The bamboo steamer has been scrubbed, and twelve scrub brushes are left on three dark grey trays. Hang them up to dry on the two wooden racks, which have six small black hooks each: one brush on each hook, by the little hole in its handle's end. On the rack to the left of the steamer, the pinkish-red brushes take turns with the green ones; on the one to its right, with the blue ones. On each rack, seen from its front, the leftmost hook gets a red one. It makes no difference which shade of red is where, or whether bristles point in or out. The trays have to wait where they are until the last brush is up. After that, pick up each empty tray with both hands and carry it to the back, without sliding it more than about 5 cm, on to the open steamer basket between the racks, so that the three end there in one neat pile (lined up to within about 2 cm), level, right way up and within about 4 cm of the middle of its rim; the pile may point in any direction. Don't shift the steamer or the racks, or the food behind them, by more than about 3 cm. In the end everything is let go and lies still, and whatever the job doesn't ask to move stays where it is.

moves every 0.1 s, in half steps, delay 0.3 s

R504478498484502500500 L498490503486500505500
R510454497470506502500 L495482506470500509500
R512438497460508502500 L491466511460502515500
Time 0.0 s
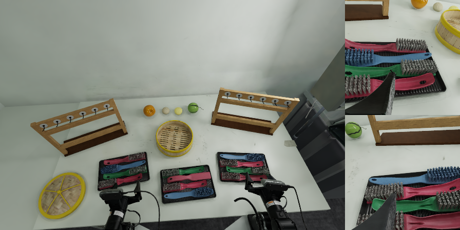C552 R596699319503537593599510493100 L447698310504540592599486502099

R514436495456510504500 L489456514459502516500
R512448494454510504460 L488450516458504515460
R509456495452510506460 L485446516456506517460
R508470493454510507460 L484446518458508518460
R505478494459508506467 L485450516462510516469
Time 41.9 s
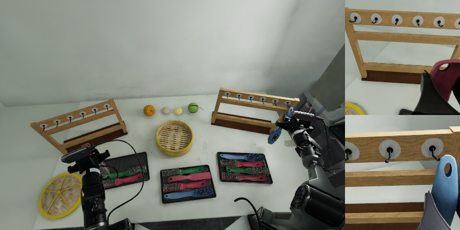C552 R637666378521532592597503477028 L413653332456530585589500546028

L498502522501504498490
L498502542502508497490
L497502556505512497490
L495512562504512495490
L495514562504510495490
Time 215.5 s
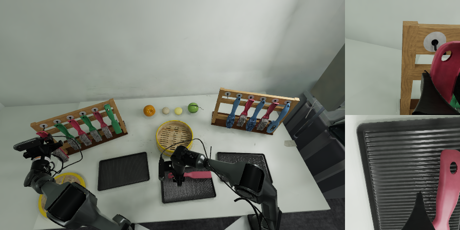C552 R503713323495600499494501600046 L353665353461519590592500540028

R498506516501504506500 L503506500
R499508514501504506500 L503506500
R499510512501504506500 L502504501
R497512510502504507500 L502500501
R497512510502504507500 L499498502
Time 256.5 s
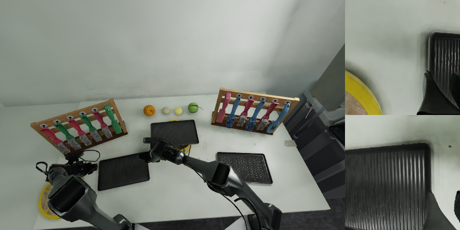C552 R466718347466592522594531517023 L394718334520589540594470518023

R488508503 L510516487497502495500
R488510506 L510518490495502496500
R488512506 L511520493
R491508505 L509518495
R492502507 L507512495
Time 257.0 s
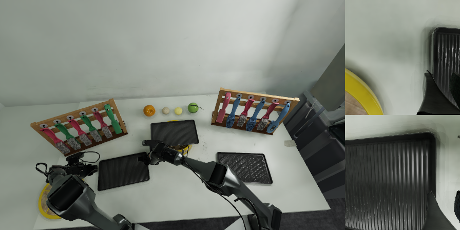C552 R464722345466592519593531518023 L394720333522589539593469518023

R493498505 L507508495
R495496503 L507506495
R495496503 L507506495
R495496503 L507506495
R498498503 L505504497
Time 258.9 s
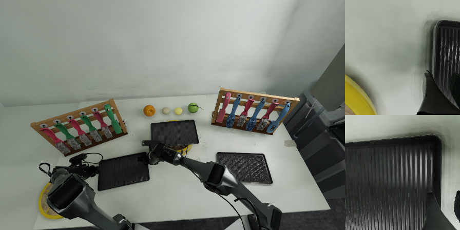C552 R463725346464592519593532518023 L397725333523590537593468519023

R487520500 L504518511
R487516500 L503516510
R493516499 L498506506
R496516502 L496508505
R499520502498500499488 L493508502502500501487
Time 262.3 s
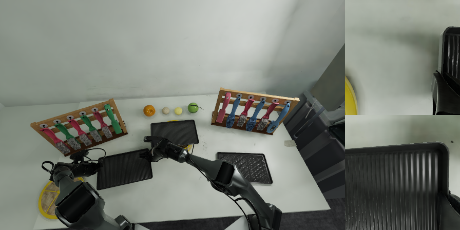C552 R470708345462591519592534518003 L407707332521590539593469520003

R574450525 L574448532
R572456528 L571456535500504500497
R574460532502504501498 L572460541
R571462533 L571462543
R570466537 L570466547502504501497
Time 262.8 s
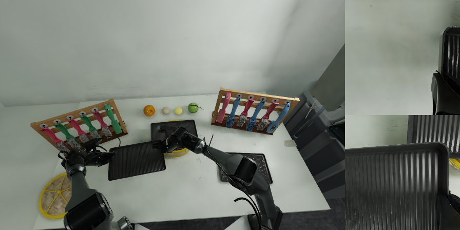C552 R487697352463591520593534516003 L423696340523590538593469518003

R571472543502502501498 L570470550
R569476541 L569476551502504501497
R568480543502502501498 L569482554503504500497
R568482546 L568484556503504500497
R565484546503502500498 L567484557503506500497
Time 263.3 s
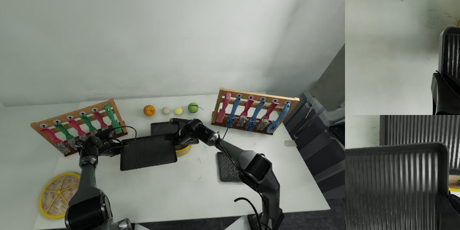C552 R501694360463591520593535513003 L437692350523590537594470516003

R566486549504504501498 L566486559
R565490551 L566490562502506501497
R562492551 L564492560
R558496556503502502498 L560498562
R556502559 L556504564502504501497
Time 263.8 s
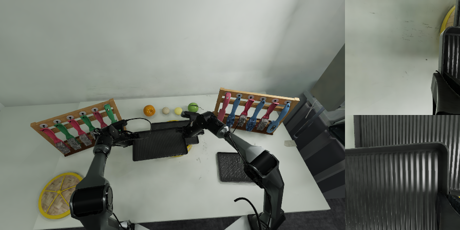C552 R515694370464591520593535510003 L450693362524590535594470513003

R552502561504502501498 L554504565
R543504559 L545508563
R534504554 L534508557504502501497
R524504547 L526508548
R519502538 L519506540
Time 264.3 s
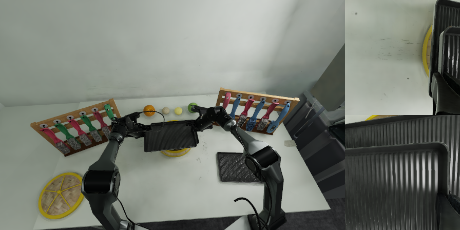C552 R526698382464591520593535508003 L462697375525591534595470511003

R515496532 L517500534
R512490524504500501498 L513494525
R505488519 L507492521504502501497
R502488517 L504494518
R499490517 L501494518
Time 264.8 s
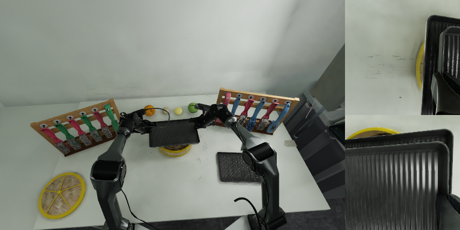C552 R530703389464591520593535507003 L466701382525591533595470511003

R498490516 L499496517
R498490516 L499496517504502501497
R500490516506500502498 L499494517506502502497
R500484513507500501498 L499490514506504502497
R500480510507500501498 L500486510507502501497
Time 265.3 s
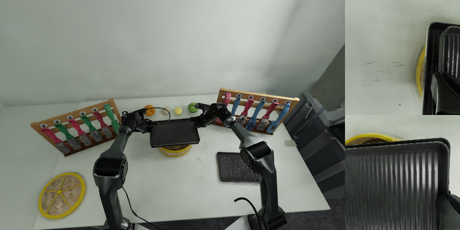C552 R530706391464591520593535507003 L466704385525591533595470511003

R498476509507500501498 L500482510507502501497
R501476508507500501498 L500480510507502501497
R501476508506500502498 L500482510506502502497
R501476508506500502498 L499482507506502502497
R501478506 L499484507
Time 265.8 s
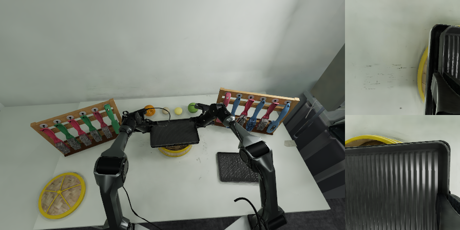C552 R530707392464591520593535507003 L466705386525591533595470511003

R500482503 L499488504
R499486502 L500490503
R500488500 L500492500
R500490500 L500496500
R500494500
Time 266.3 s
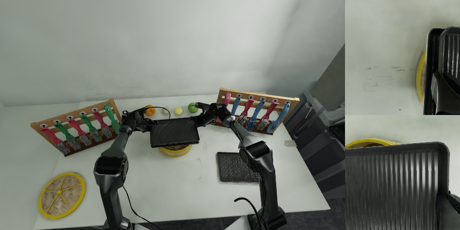C552 R530705393464591521593535507003 L466703387525591534595470511003

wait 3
R500504500 L501508498
R500510500 L502514497498502499497
R500516500 L504518495497500498497
R500516500 L502518494
R500520500 L501524496
R499524502 L501526498
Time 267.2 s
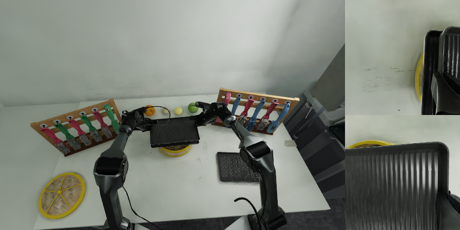C552 R531704393464591522593535508003 L466703387525590535595470510003

R499520502 L501524498
R499524502 L501526496
R498526499 L501530496
R498530499 L501532496
R498532499 L499534494
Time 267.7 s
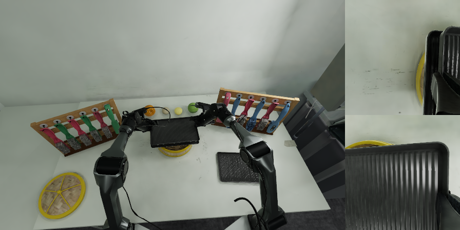C552 R531706394464590523593535508003 L466704387525590536595470510003

R498534499 L499534494
R498534499 L499536494
R497528500 L499530494
R497522500 L499524494
R498518499 L499520494
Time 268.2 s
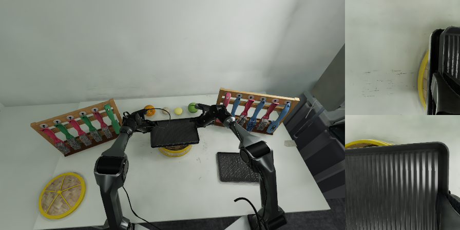C552 R531709393464590523593535508003 L466707387525590536595470510003

R498518499 L499518494
R498518499 L499518494
R498514499 L499516494
R498514499 L499514494
R500514500 L501512493
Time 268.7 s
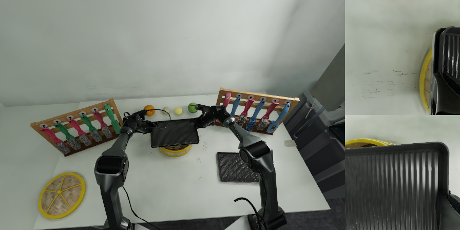C552 R531710394464590523593536508003 L466708387525590536595469510003

R501512498 L501512493
R501512498 L501510493
R500512500 L499510494
R501512498 L499510494
R500500500500500500498 L500500500500500500497
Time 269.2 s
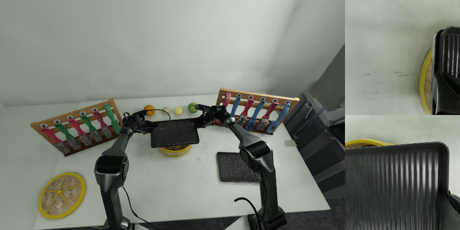C552 R531710394463590523593536508003 L466709387526590536595469510003

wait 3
R500502500500500500517 L500500500500500500516
R500502500500500500517 L500500500500500500516
R501502498500500500512 L500500500500500500511
R502502494 L496494505
R502496494 L498492503
R502496494 L498492503
R502496494 L498494503
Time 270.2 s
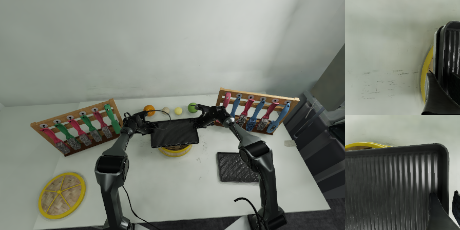C552 R530711395463590524593537508019 L467710387526590535595470508018

R506488489 L495486496
R510482485 L495480491
R517464472 L491462473
R521444463 L485444460
R536438460504494501500 L505436458504496501500
R554440461507492501500 L525436461506494502500
